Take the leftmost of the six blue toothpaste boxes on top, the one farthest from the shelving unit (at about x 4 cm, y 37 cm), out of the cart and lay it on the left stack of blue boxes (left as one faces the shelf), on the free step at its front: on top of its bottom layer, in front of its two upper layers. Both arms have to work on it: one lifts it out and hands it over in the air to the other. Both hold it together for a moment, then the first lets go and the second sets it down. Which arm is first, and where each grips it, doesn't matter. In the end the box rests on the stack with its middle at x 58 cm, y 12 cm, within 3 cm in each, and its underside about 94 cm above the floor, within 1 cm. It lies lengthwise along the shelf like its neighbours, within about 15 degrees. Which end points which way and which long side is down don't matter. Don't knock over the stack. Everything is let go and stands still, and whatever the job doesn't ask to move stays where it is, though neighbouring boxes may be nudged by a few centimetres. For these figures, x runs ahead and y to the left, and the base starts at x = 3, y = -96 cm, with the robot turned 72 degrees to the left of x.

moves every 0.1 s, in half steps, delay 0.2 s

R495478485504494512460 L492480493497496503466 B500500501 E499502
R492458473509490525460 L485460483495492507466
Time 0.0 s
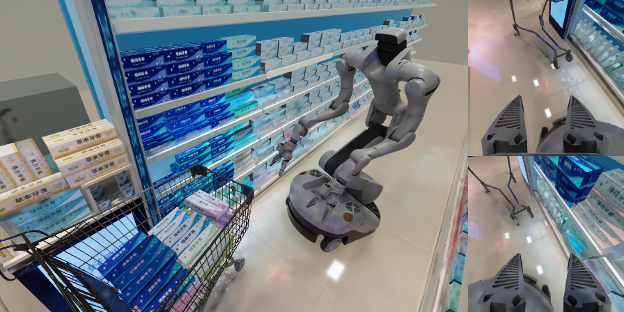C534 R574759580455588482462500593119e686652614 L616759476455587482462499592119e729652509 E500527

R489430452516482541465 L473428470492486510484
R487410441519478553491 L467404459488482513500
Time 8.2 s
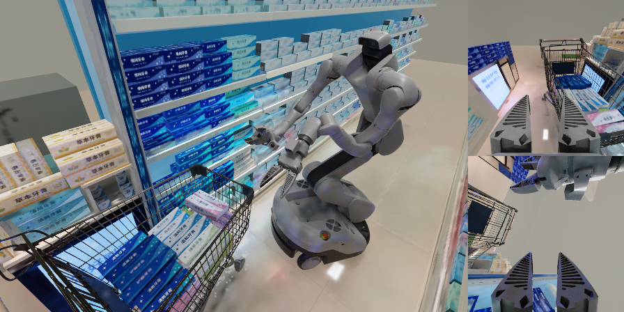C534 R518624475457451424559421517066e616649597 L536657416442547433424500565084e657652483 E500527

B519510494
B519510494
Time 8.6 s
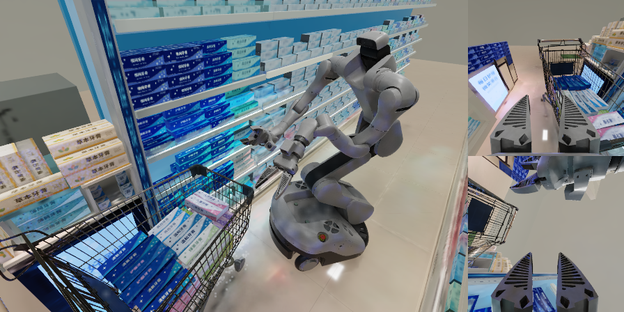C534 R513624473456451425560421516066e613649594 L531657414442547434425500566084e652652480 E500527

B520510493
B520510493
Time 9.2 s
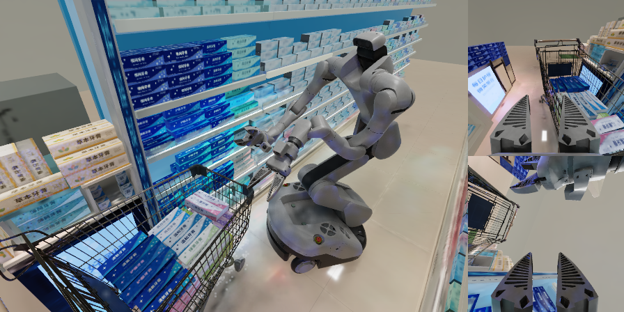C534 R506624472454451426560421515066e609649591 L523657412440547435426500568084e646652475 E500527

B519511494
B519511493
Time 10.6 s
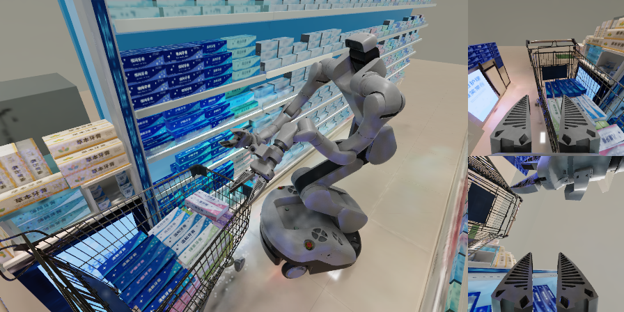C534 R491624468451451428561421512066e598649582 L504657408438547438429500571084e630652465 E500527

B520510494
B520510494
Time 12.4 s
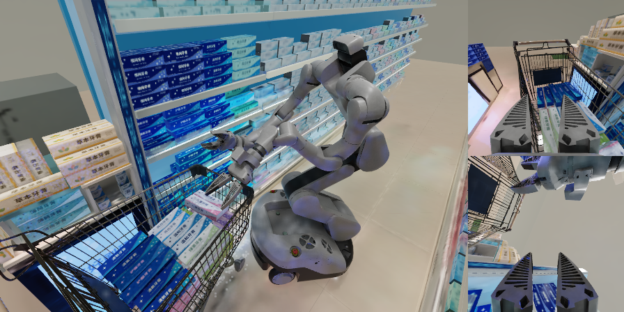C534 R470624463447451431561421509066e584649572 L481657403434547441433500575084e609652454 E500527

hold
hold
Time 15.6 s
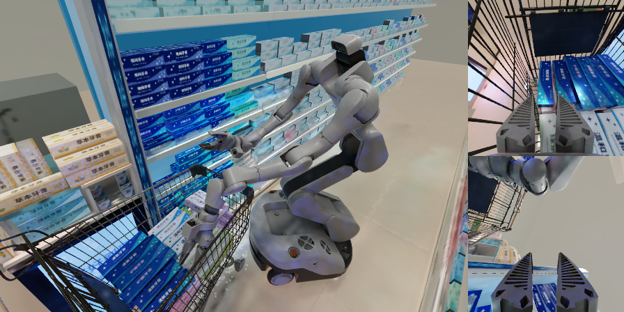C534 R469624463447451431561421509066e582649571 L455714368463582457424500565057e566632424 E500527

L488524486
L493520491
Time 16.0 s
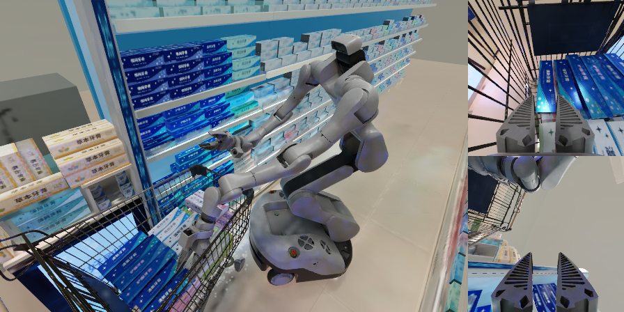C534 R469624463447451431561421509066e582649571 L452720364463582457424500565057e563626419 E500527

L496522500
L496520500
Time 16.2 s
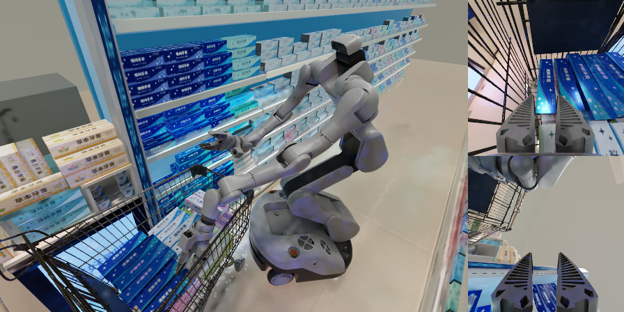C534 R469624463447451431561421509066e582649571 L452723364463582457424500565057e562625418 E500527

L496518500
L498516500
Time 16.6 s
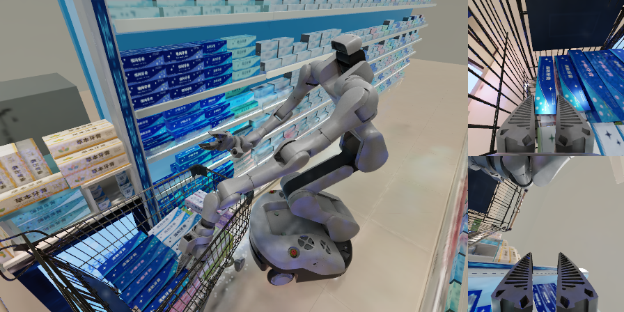C534 R469624463447451431561421509066e582649571 L451727364463582456424500565058e559620415 E500527

Le493484493
L513508490
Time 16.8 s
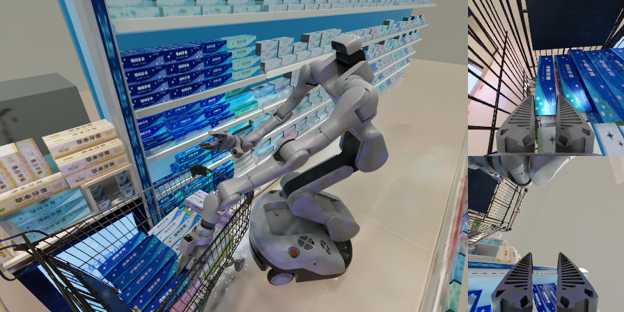C534 R469624463447451431561421509066e582649571 L451727364462582457424500565058e558618414 E500527

L509508495
L506506501
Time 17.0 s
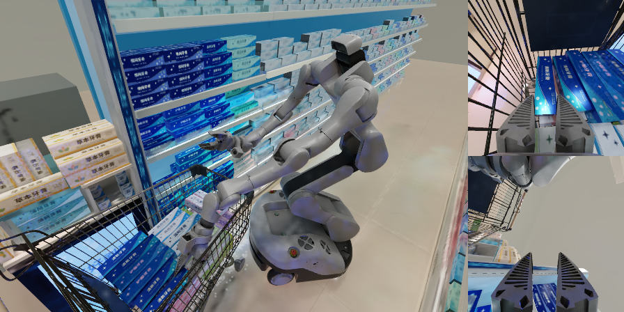C534 R469624463447451431561421509066e582649571 L450727364462582457424500565058e558616413 E500527

L502502504e499504506
hold
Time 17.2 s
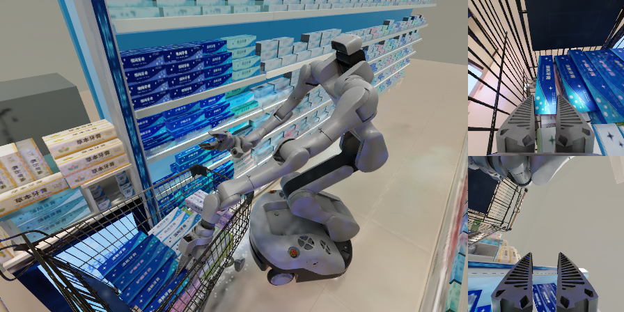C534 R469624463447451431561421509066e582649571 L451727364463582456424500565058e557616412 E500527

L499502506
hold
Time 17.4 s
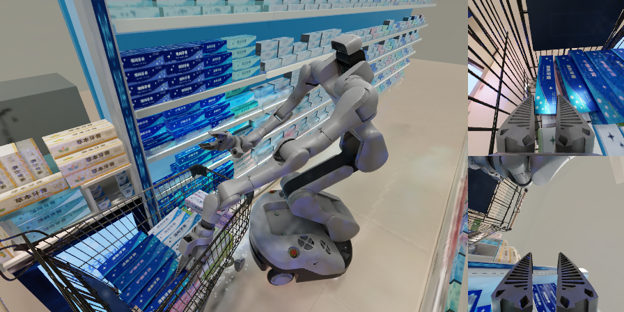C534 R469624463447451431561421509066e582649571 L451727363463582456424500565058e558616413 E500527

hold
hold
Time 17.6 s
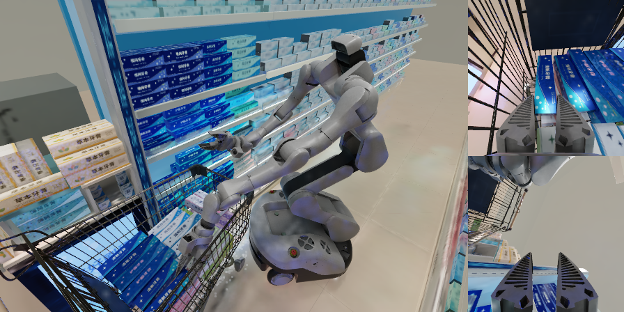C534 R469624463447451431561421509066e582649571 L451727364463582456424500565058e558617413 E500527

hold
hold
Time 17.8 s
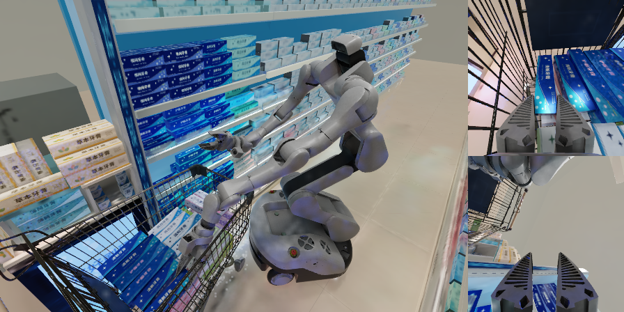C534 R469624463447451431561421509066e582649571 L451727364463582456424500565058e558617413 E500527

L498500500500500500478e491484495
L498500500500500500478e491480495
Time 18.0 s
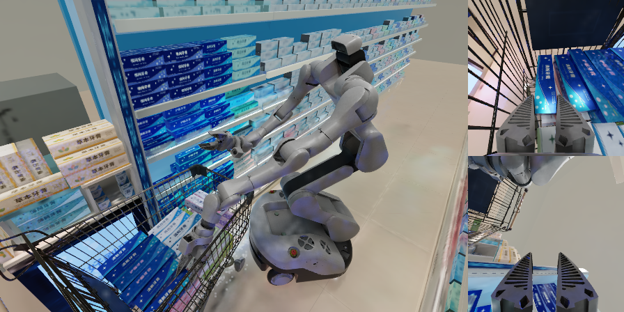C534 R469624463447451431561421509066e582649571 L451727364463582456424500565058e558616413 E500527

L503500494500498500483
L502498496500500500483
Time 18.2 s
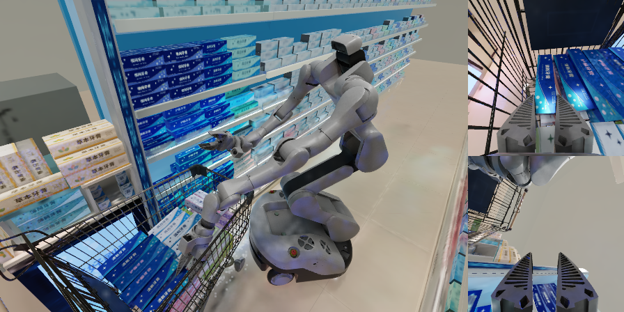C534 R469624463447451431561421509066e582649571 L451728364463582457424500565054e557615413 E500527

L500498500500500500483
Le494490499
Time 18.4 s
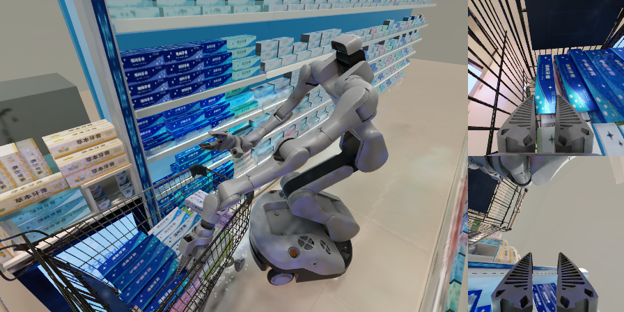C534 R469624463447451431561421509066e582649571 L451727364463582457424500565054e557615412 E500527

Le492488499
L503500494
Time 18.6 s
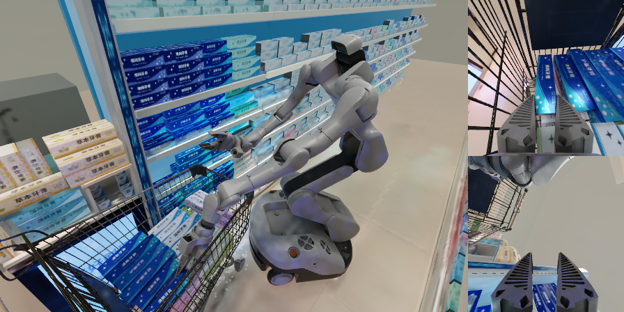C534 R469624463447451431561421509066e582649571 L451727364463582457424500565054e557616412 E500527

hold
hold
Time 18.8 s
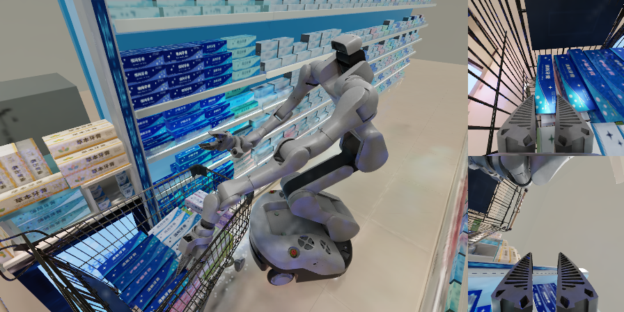C534 R469624463447451431561421509066e582649571 L451727364463582456424500565054e557615412 E500527

hold
hold
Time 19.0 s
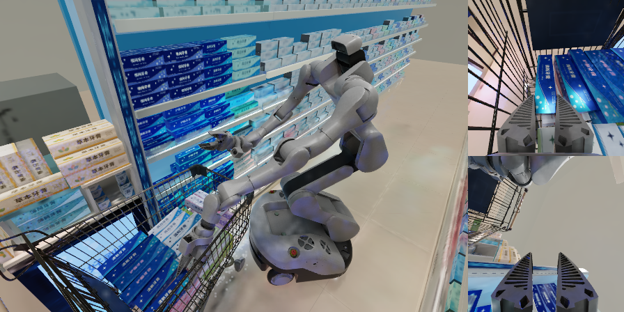C534 R469624463447451431561421509066e582649571 L451727364463582456424500565054e557615412 E500527

hold
hold
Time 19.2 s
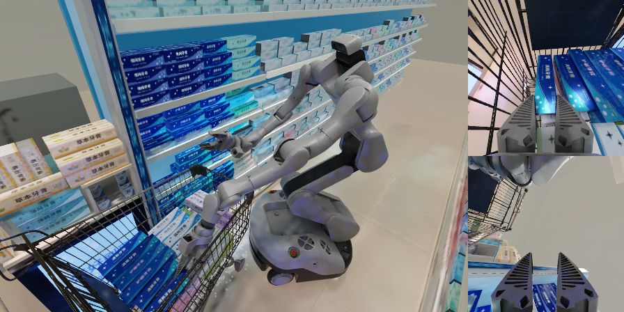C534 R469624463447451431561421509066e582649571 L451727364463582457424500565054e557615412 E500527

L502486502e525538507
L504480502e535550510
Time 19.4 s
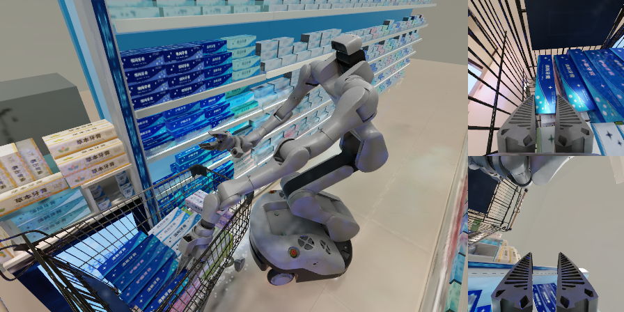C534 R469624463447451431561421509066e582649571 L451727364463582457424500565054e557615412 E500527

L507472509496500502490
L512440520493502505490
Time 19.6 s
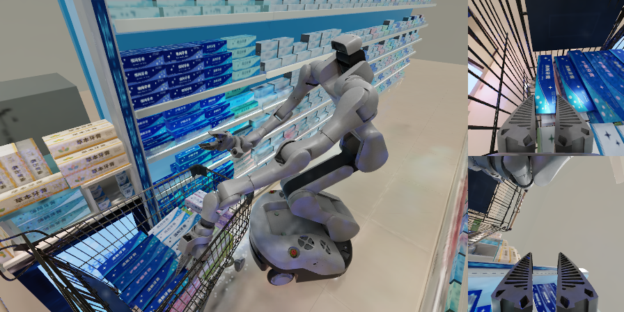C534 R469624463447451431561421509066e582649571 L451725364463582456424500565054e559618413 E500527

L513408530491506509490
L511390546482520512490
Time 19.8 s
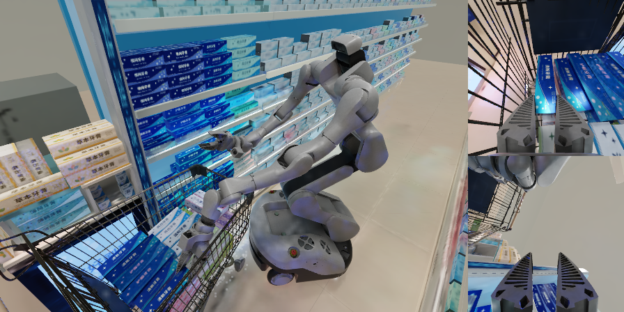C534 R469624463447451431561421509066e582649571 L452721364462581455424501565054e564625415 E500527

L505386559478530514490
L500390570474540513490
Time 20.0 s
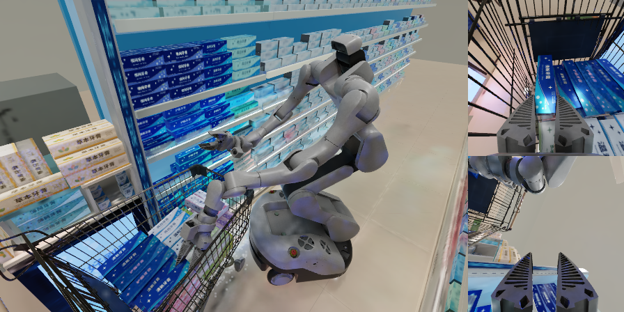C534 R469624463447451431561421509066e582649571 L452710367457577453426501568054e571633418 E500527

L495388572470546515490
L496388570468550514490
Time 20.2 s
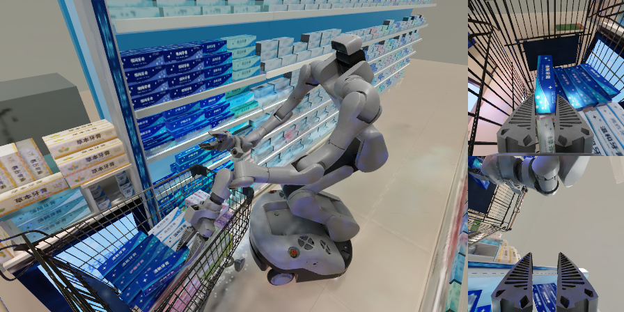C534 R469624463447451431561421509066e582649571 L452697374448571452435503576054e579639419 E500527

L500388566468552514490
L503390563468556512490
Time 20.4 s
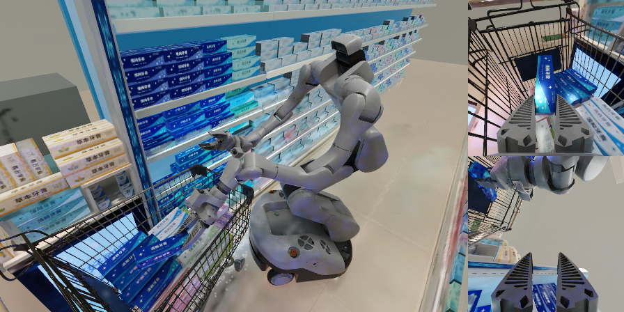C534 R469624463447451431561421509066e582649571 L450686383436563456449509586054e586641416 E500527

L505392563467560510490
L507398559467562508490
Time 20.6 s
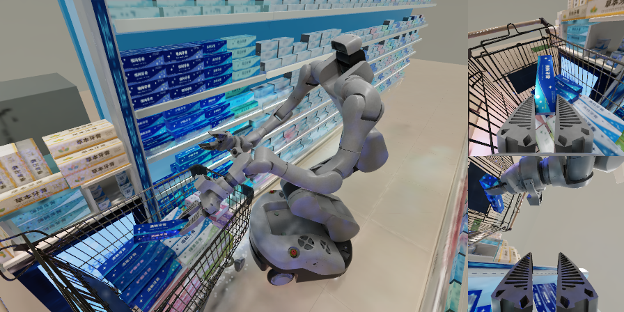C534 R469624463447451431561421509066e582649571 L450674391425555463466516593054e593640409 E500527

L507402557467564508490
L510408554467564506490
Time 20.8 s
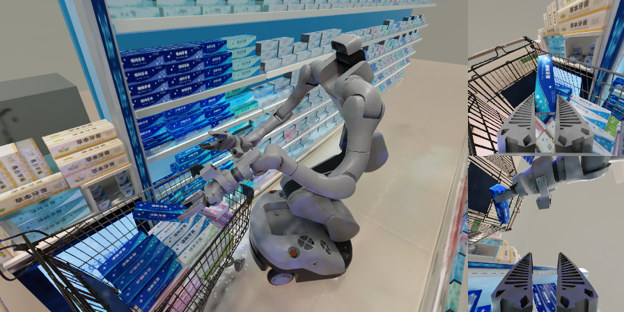C534 R469624463447451431561421509066e582649571 L450664398416549475486525596054e599634398 E500527

L514412552467564504490
L513414546467562504490
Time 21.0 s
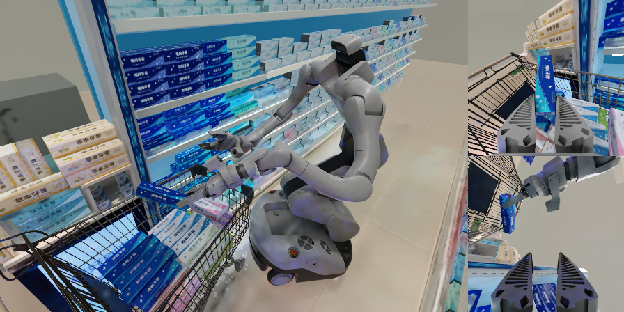C534 R469624463447451431561421509066e582649571 L451655405411545491508534594054e605624387 E500527

L513418546467564504490
L513422544470564502490
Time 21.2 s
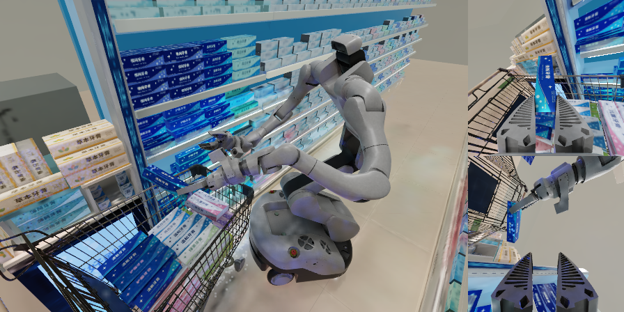C534 R469624463447451431561421509066e582649571 L452647412410544507528544586054e608611379 E500527

L513420542470562502490
L509414543469562504490e466452494
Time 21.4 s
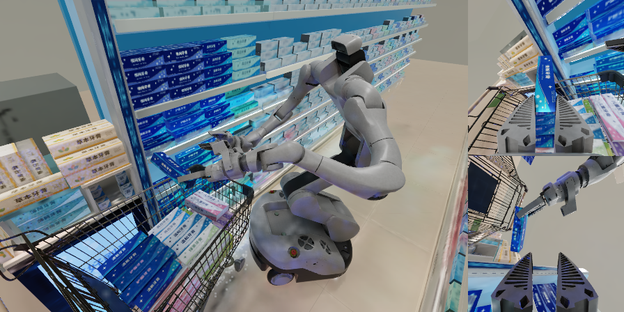C534 R469624463447451431561421509066e582649571 L454639418414545524547552572054e609599374 E500527

L505406543471562507490e445478502
L501406542479556508490
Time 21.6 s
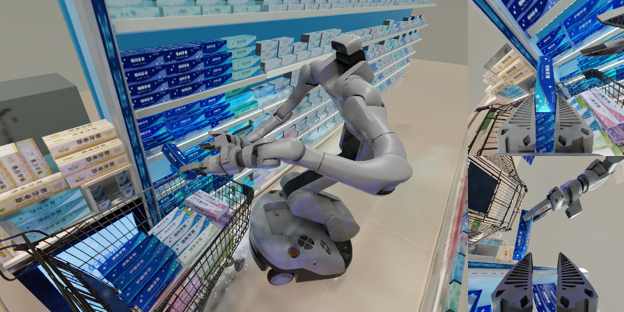C534 R469624463447451431561421509066e582649571 L457634423421549538562558553054e607591372 E500527

L496402536481548510490
L493418525485536508490
